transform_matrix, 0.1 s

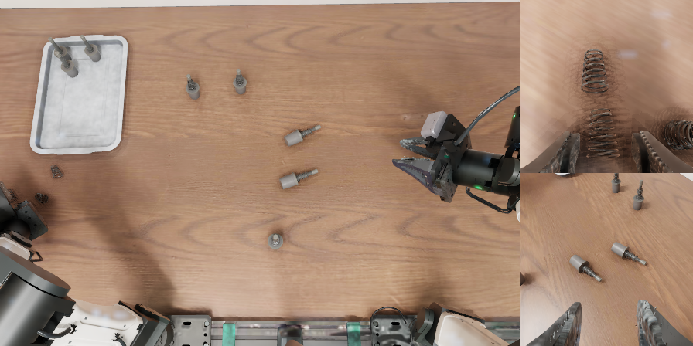R 288 -185 212, 41 76 -50, 88 -48 -2, 36. L 236 556 17, 58 35 -74, 52 -85 0, 31. Camera 28 39 888, 32 2 -95, 0 -100 -2
right matrix: 0.256 0.877 0.407 0.288 0.431 -0.480 0.764 -0.185 0.865 -0.020 -0.501 0.212; gripper: 0.036
left matrix: 0.630 0.520 0.578 0.236 0.385 -0.854 0.349 0.556 0.675 0.003 -0.738 0.017; gripper: 0.031

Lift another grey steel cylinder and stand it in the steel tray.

right matrix: 0.256 0.877 0.407 0.288 0.432 -0.481 0.763 -0.185 0.865 -0.020 -0.502 0.212
left matrix: 0.622 0.450 0.640 0.232 0.309 -0.893 0.328 0.533 0.719 -0.006 -0.695 0.070; gripper: 0.032
